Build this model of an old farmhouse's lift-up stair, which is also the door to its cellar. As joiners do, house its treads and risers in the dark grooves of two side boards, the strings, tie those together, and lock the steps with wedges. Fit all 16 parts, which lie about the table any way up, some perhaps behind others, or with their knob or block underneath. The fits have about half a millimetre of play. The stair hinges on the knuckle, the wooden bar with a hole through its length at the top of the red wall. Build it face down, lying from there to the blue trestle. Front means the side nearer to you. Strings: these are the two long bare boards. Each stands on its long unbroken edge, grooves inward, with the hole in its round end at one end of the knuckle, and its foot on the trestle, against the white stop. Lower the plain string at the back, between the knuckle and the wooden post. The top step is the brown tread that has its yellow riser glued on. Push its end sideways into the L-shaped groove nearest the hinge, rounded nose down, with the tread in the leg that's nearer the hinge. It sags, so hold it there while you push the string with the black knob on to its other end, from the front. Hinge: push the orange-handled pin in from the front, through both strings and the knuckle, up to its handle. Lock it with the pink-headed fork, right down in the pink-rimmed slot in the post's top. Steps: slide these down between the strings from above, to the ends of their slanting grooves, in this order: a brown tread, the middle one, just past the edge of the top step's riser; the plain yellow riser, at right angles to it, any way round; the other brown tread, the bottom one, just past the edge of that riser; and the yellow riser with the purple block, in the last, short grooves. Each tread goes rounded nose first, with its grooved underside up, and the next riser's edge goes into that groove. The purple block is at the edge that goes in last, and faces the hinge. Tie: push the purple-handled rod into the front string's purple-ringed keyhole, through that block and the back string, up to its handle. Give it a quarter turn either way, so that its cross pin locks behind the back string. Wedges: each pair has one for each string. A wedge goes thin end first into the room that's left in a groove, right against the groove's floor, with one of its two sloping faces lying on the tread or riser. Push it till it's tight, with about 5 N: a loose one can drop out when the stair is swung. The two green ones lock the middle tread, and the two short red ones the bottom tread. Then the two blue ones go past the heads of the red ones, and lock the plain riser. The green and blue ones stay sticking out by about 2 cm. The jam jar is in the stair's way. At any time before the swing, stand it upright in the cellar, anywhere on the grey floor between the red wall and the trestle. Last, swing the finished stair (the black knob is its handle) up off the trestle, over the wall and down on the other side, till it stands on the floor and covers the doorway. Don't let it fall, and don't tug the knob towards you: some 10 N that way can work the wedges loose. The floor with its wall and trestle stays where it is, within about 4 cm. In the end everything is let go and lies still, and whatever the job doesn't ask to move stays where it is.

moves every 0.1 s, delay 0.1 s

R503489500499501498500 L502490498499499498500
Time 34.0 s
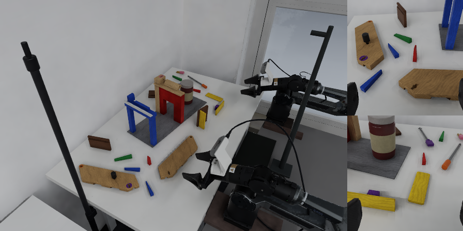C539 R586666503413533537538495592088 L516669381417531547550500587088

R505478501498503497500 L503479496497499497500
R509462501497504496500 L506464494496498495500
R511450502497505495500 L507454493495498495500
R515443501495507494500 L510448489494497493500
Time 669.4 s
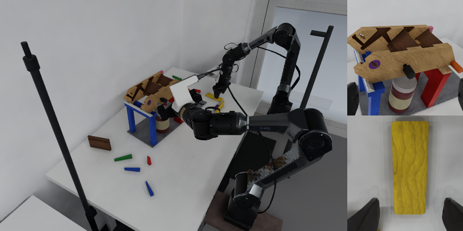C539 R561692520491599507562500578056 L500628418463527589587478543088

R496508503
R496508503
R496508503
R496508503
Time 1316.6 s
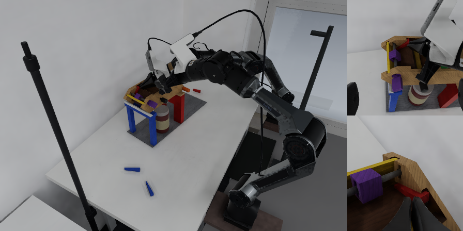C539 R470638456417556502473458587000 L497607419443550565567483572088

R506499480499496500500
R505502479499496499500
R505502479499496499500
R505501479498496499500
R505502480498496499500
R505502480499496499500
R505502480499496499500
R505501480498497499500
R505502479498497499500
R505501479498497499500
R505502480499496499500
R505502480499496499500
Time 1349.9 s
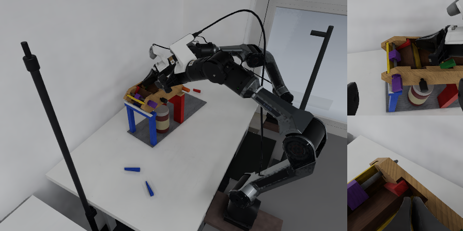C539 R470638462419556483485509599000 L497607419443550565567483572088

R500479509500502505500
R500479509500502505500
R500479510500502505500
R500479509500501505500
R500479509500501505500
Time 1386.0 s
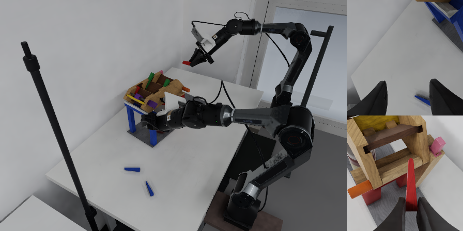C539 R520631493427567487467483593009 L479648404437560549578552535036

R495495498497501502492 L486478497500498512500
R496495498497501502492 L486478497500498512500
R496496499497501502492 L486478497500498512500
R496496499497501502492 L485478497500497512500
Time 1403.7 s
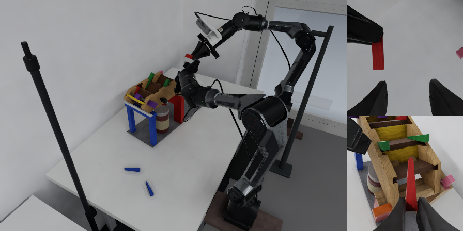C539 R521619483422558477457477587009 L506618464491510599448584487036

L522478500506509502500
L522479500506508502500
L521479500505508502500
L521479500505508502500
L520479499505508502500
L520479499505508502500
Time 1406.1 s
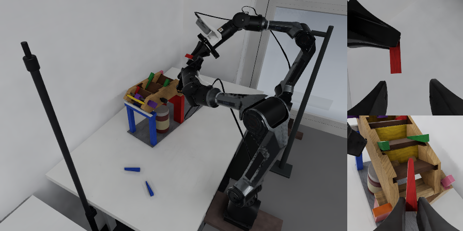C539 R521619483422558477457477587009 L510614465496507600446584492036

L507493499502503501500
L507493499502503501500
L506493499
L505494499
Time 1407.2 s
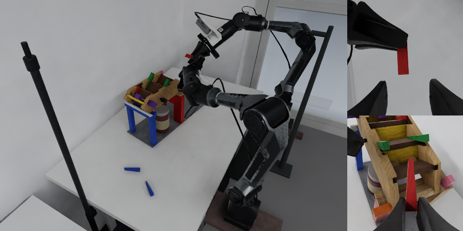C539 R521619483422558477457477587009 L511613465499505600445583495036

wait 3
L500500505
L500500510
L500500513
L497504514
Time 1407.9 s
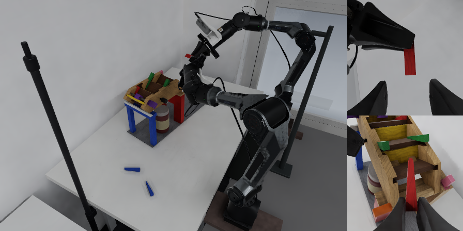C539 R521619483422558477457477587009 L513611466500504600444583497036

L496506512499498498500
L496506511499498498500
L496505511
L496504511
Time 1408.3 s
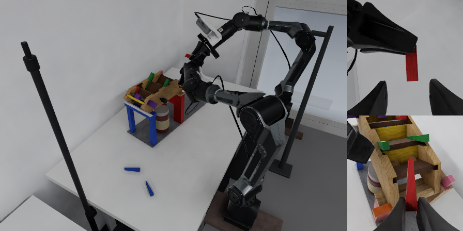C539 R521619483422558477457477587009 L513611469500504600445583497036

L496504509
L497505506
L497505504
L497504503
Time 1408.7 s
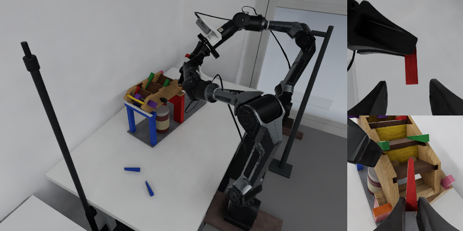C539 R521619483422558477457477587009 L512611471500504600445584497036

L497504503
L497504503
L497504502
L498504502
L498503502
L499503502
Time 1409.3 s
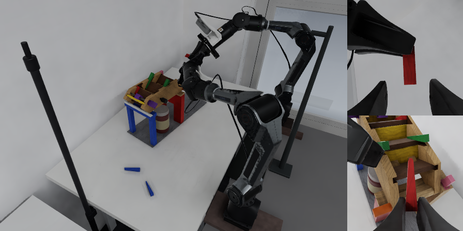C539 R521619483422558477457477587009 L512612471499504600445584496036

L499503502
L499503502
L499502501
L499502501
L499502501
L499502501
L499502501
L499502501
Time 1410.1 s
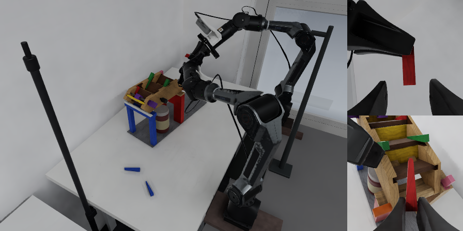C539 R521619483422558477457477587009 L512612471499505600445584496036

L499502501
hold
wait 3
L500500508
L500500514
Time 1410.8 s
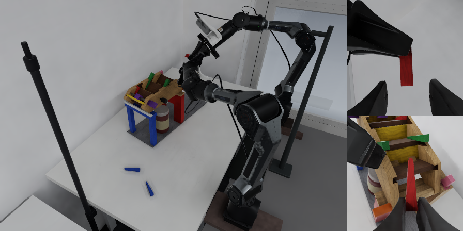C539 R521619483422558477457477587009 L511612472499505600446584495036

L501500513
L500500512
L500499510
L501498510
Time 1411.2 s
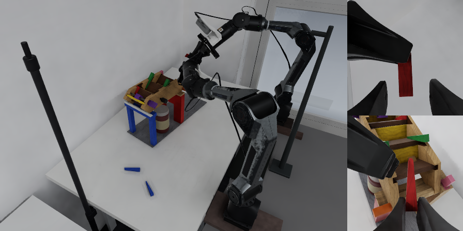C539 R521619483422558477457477587009 L511613477499505600446584495036

L501498509
L501497507
L501497506
L501497507
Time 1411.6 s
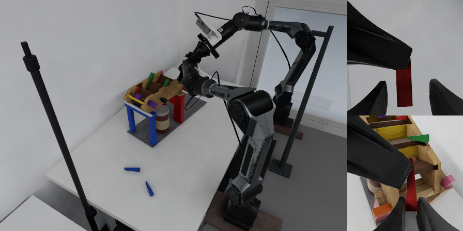C539 R521619483422558477457477587009 L511614479499506600446584494036

L501496506
L501496503
L502496500
L502496499
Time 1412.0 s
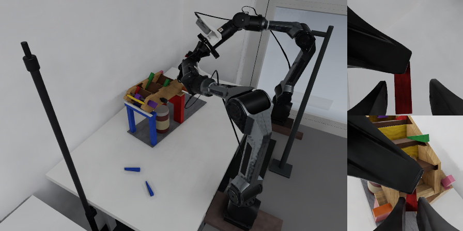C539 R521619483422558477457477587009 L511614481498506600446584494036

L502496499
L502496499
L502496499
L502496498
L502496498
L501496498
L501496498
L501496498
L501496498
L501496498
L501496499
L501496499
L501496499
L501497499
L501497499
L501497498
L501497498
L501497499
L501498499
L501498499
L501498499
L501498499
L501498499
L501498499
L501498499
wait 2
L501499502
L500500505
L500500507
L500502506
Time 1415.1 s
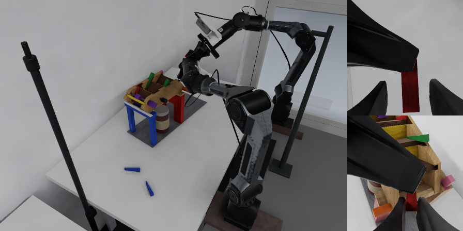C539 R521619483422558477457477587009 L512612482499504600445584496036

L499506505
L498507503
L498507503
L498507503
L498507503
L498507503
L498507503
L498507503
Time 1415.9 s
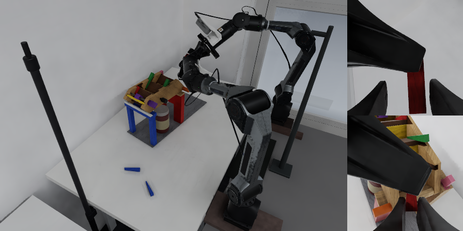C539 R521619483422558477457477587009 L512611482499504600445583496036

L498506502
L499503501
hold
hold
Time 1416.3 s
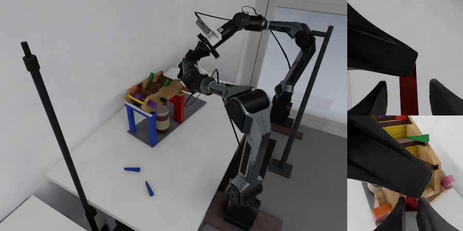C539 R521619483422558477457477587009 L511613483499505600445584495036

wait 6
L500500500501500499464
L500500500501500499464
L500500500501500499479
L501501500500500500488
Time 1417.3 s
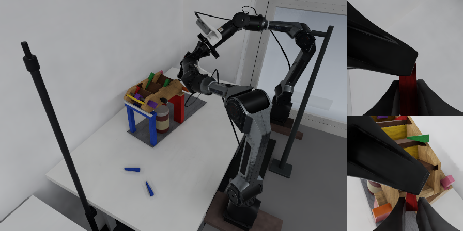C539 R521618483422558477457477587009 L511613483498505600446584495013

L501501500500500500488
L500501500500500500488
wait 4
R500501500500500500514
R500501500500500500513
R500501500500500500510
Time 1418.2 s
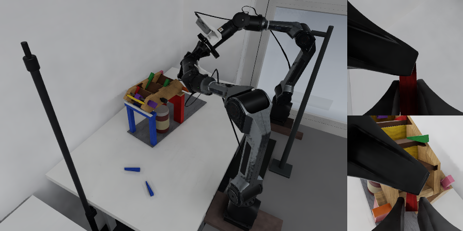C539 R521618483422558477457477587020 L511613483498504600446584495013

hold
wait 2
R504498501
R508495502
R511492502
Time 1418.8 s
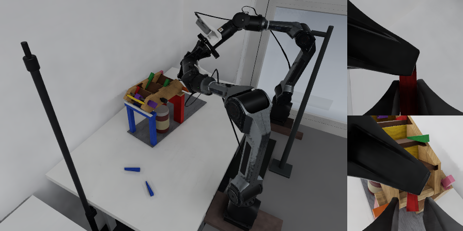C539 R521618483422558477457477587021 L511613483498504600446584495013

R514490504
R516489506
R518487506
R519486506
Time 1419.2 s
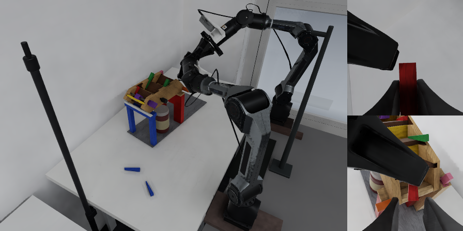C539 R526615484422558477457477587021 L511613483498504600446584495013

R520486506
R513489505
R507492503
R502496502
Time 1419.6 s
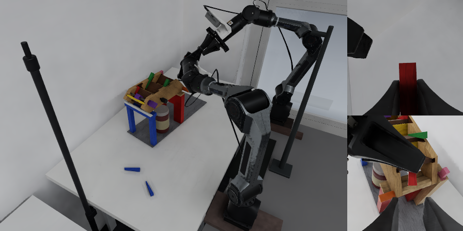C539 R530612485422558477457477587021 L511613483498505600446584495013

R501497502
R501497502
R501497502
R501497502
R501497502
R501497501
R501497501
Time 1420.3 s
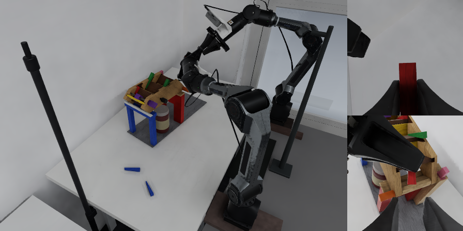C539 R530612485422559477457477587021 L511613483498505600446584495013

R500498501
hold
hold
R499492489499497501512 L497497490502500497490
R497486477498494502512 L494494481503499493490
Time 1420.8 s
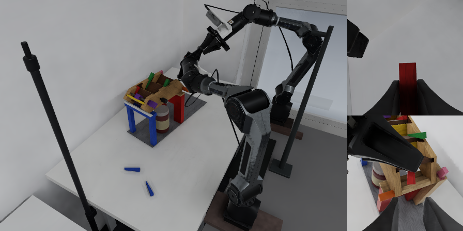C539 R531611485422558477457476587026 L512613483499505600447584495013

R497481465496491503506 L491489470505498490490
R497481459495490502500 L488482462507497488490
R497488469496492501500 L491483470506498490490
R495493472496494500500 L494485472506498490490
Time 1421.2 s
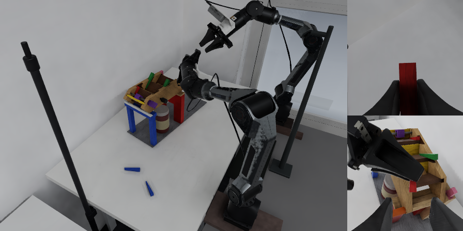C539 R531604476422554469450476583032 L509612474496502600454589497013

R493498474496494500500 L494488473506498490490
R492498475497495500500 L495490473506498490490
R493500484498497500500 L495492482504499493490
R490503490 L496493485504499494490
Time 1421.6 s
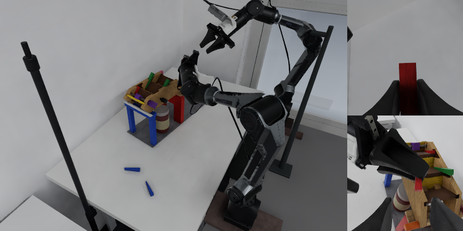C539 R530602467424552461444478580032 L507609465494496600463593501013

R487506494 L497494486504499494490
R485508495 L497495485503499494490
R485507496 L497496487503499494490
R487507498 L497496489503499495490
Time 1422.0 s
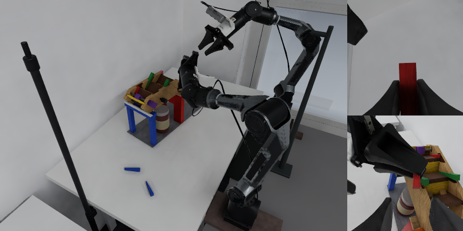C539 R528603465424552461444479580032 L507608461493494600467594503013

R487507498 L498498493502500496490
R487507497 L497499496502500497490
R487507497 L497499499501500497490
R490505498 L497500499
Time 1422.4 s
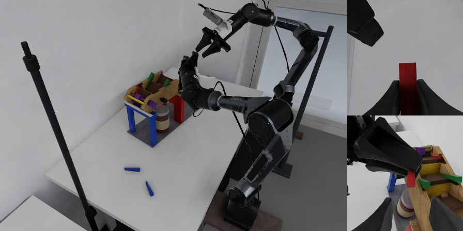C539 R526605464424552460444479580032 L507607459492493599469595504013

R492504500 L497500499
R494502500 L497500499
R495502501 L497500499
R495502501 L497500500
R495502501 L497500500
R495502501
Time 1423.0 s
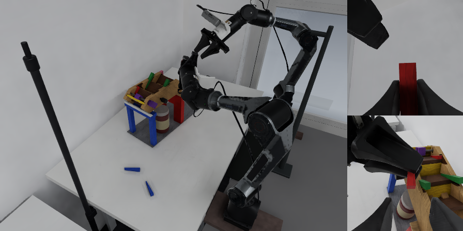C539 R525605464424552460444480580032 L507607459492493599470595504013

R495502501
R495502500
R496502500
R497501500
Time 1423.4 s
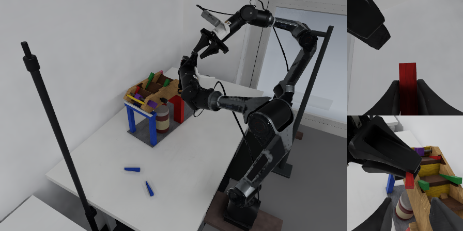C539 R524606464424552461445479581032 L506607459492493599470595504013

R498501500
hold
hold
hold
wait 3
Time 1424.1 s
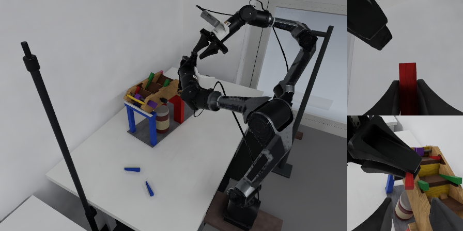C539 R524606464424552461445479581032 L506607459492493599471595505013

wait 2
R495504498
R489508495499500500500
R490508495
R490509495
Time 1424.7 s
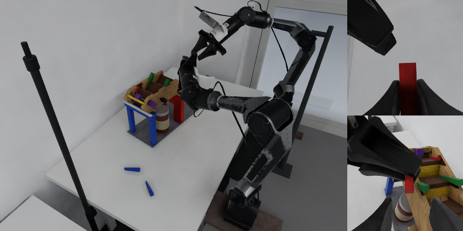C539 R522607463424552461445479581032 L506607459492493599471596505013

R491508495
R492508495
R495507497
R496505497
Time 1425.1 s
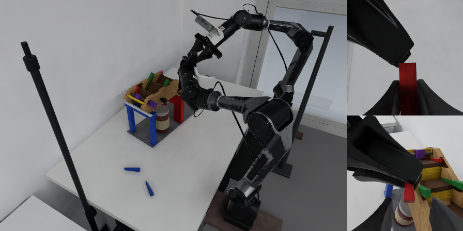C539 R518610461424552461445480581032 L506607459492493599471596505013

R496505497
R496505497
R496505498
R496504497
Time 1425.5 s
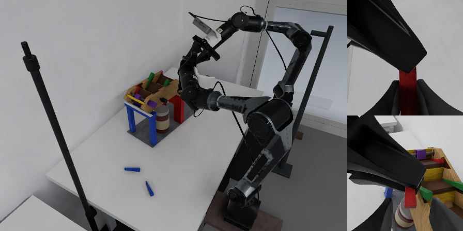C539 R516612460424552461445480581032 L506607459492493599471596505013

R496503497
R498501498
hold
R502497501
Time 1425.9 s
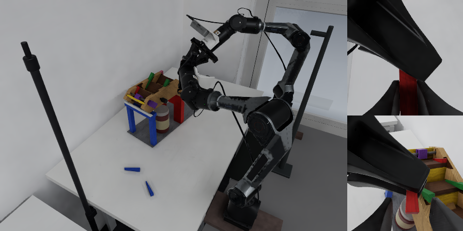C539 R515613460424552461445480581032 L506607459492493599471595505013

R502496501
R502496501
R502496500
R502496500
R502496501
R502496501
R502496501
R502496500
R502496500
R502496500
R503495501
R503494501
R503494501500500502500
R504493500
R504494500500500502468
R504494500500500502468
R504494500500500502483
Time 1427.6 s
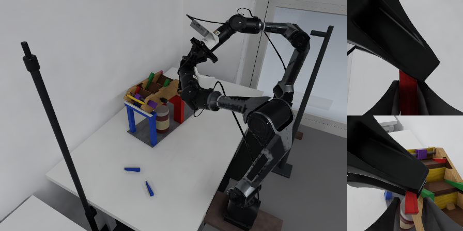C539 R515613459424552461445480581009 L506607459492493599471595505013

R504494500500500501493
R504494501499500501493
R504494501499500501493
R504494500
R505495500
R504494500
R504494500
R504494500
R504494500
R504494500
R504495500
R504495500
R504496500
R504496500
R504496500
R503496500
R503496500
R503496500
R503496500
R503497500
R502497500
R502497500
R502497500
R502496500
R502496500
R502497500
R502497500
R502497500 L499501499500500500514
R502497500 L499500499500500500513
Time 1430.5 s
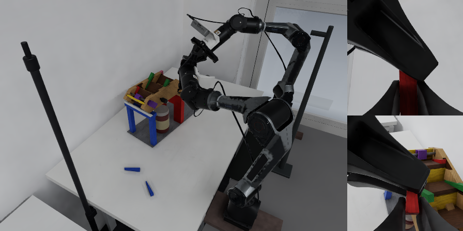C539 R515613460424552461445479581009 L507607459492492599471595505014

R502497500 L500500499500500500510
L500501500
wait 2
L501501495
L501502490
L501503486
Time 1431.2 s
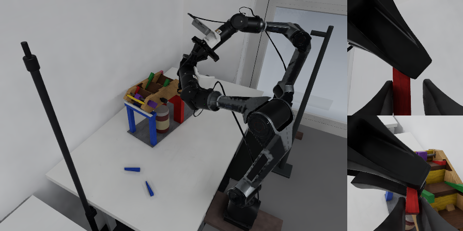C539 R516612459424551460445480581009 L506607458491492599470595505025

L504504484
L505504483
L506504484
L506504485
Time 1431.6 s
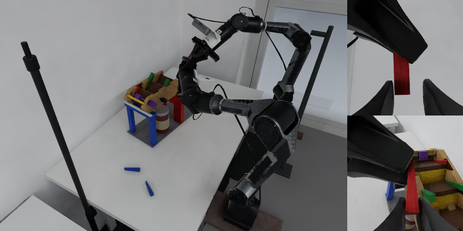C539 R516612459424551460444480581009 L505607453490492599470595505025

L507503491
L507501492
L507501492
L507501491
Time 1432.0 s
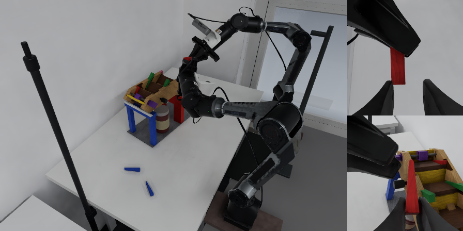C539 R516612459424551460444480581009 L505608450490493599470595504025

L507501491
L507501491
L506501494
L506502497
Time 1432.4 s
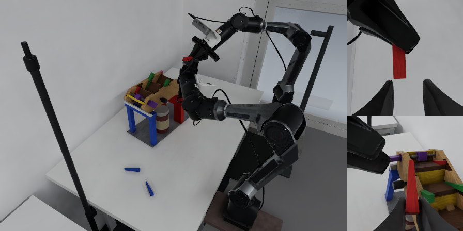C539 R516611459424551460445480581009 L506608447490492599469595504025

L505502500
L505502500
L505502500
L504502500
L504502500
L504501500
L504501500
L505502501
L505501501
L504501500
L503501500
R498502501505499501493 L497492498503498497540
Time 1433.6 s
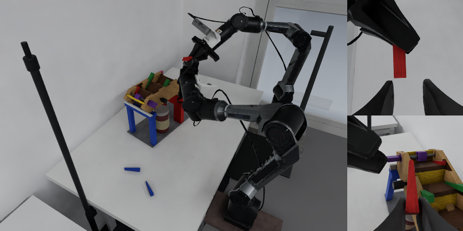C539 R516611459424551460445480581009 L506608447491492599469595504025

R495504503510498502493 L491483497505495495540
R493506505516497504493 L483472494508491493540
R491509506520496504493 L477463491511488491530
R493508503516496503493 L482469493509490493517
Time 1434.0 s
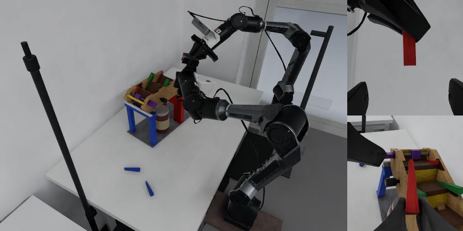C539 R514612462423553465445471578009 L503603445484488598472596507076

R492507503517496503493 L482468490510491492506
R491506504518496504493 L481466488511490491500
R492505504516496504493 L484469490510492492500
R491505505518496504493 L484467487511491490500
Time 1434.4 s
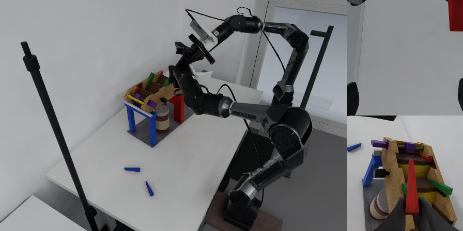C539 R512614464422556472443455568009 L495593441469480593480597515088

R490504505521495505493 L483465484512491489500
R492503504517496504493 L488472487510494491500
R491502505519495505493 L488472486511494490500
R490502506521495505493 L487472484512493488500
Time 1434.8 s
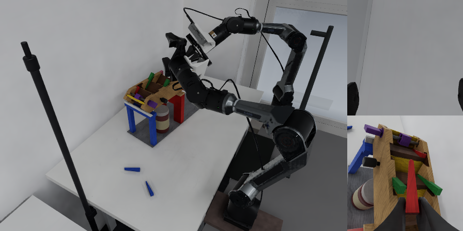C539 R509616465421558478441443557009 L490585436457474587488597523088

R488501506525494506493 L485472481513492485500
R486501506526494506493 L486473481513492484500
R485501506526493506493 L488478483512494483500
R485500505527493506493 L491482485512495483500
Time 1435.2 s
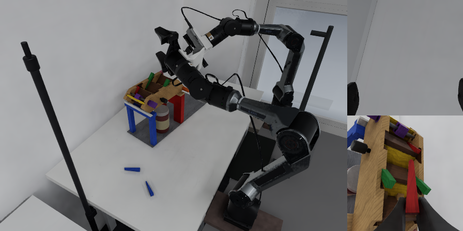C539 R506617467420559485441430540009 L484580429443472577501594534088

R485500504527493506493 L493487487511497482500
R485499503527493507493 L495490488510497482500
R484499502527492507493 L497493490510498482500
R483499500527492507493 L498495491509498483500
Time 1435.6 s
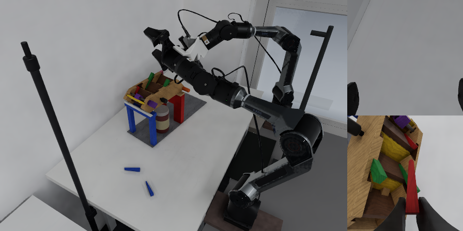C539 R501619468419558494442420514009 L479579423430480568522585548088

R483500498527491506493 L500497492509498484500
R484499497525492506493 L501496494508499486500
R488497498521493505493 L503494497506500491500
R491496498517494505493 L505493499504500495500
